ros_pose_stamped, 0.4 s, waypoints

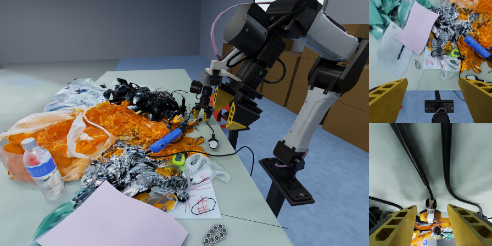R 214 -257 22, 28 28 -92, -68 73 1, 54. L 276 274 312, 48 1 -88, 0 -100 -1, 94. Camera 421 641 503, -11 -87 -49, -99 13 -1
right_pose: {position: {x: 0.2141, y: -0.2573, z: 0.0217}, orientation: {x: -0.359, y: 0.912, z: 0.079, w: 0.184}}
right_gripper: {position: 0.0544}
left_pose: {position: {x: 0.2762, y: 0.2740, z: 0.3121}, orientation: {x: -0.969, y: -0.001, z: -0.245, w: 0.004}}
left_gripper: {position: 0.0944}

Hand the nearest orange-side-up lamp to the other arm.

right_pose: {position: {x: 0.2124, y: -0.2551, z: 0.0197}, orientation: {x: -0.365, y: 0.911, z: 0.074, w: 0.178}}
right_gripper: {position: 0.0342}
